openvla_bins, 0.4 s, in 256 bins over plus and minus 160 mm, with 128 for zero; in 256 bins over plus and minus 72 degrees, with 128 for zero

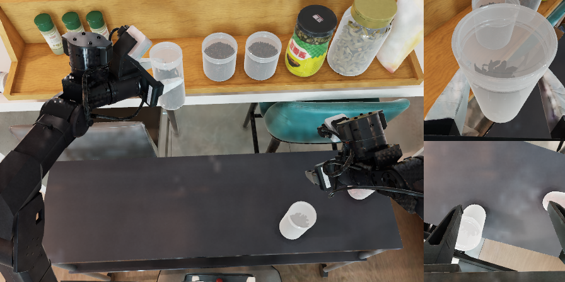R 246 55 750, -15 1 99, 94 -31 15, 89. L -89 -143 712, 70 -36 62, 67 64 -39, 61. Camera 776, -1 -45 -89

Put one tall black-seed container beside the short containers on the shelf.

128 128 128 128 128 128 222 132 78 161 136 114 102 50
